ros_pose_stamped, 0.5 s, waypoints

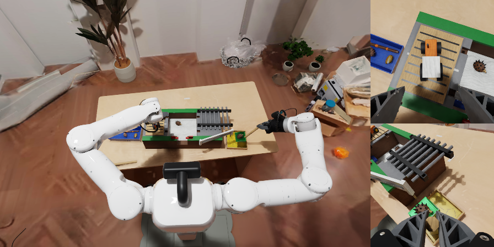R 419 -428 219, 40 63 -67, 67 -70 -27, 12. L 472 153 238, 35 11 -93, 28 -96 0, 62. Camera -173 -20 1273, 52 0 -86, -4 -100 -2
right_pose: {position: {x: 0.4186, y: -0.4282, z: 0.2186}, orientation: {x: -0.866, y: -0.290, z: -0.316, w: 0.259}}
right_gripper: {position: 0.0119}
left_pose: {position: {x: 0.4722, y: 0.1534, z: 0.2382}, orientation: {x: -0.972, y: -0.141, z: -0.186, w: 0.028}}
left_gripper: {position: 0.0617}

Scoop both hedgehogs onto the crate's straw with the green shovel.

right_pose: {position: {x: 0.4176, y: -0.4288, z: 0.2012}, orientation: {x: -0.867, y: -0.288, z: -0.313, w: 0.259}}
right_gripper: {position: 0.0000}
left_pose: {position: {x: 0.4720, y: 0.1533, z: 0.2381}, orientation: {x: -0.972, y: -0.141, z: -0.186, w: 0.028}}
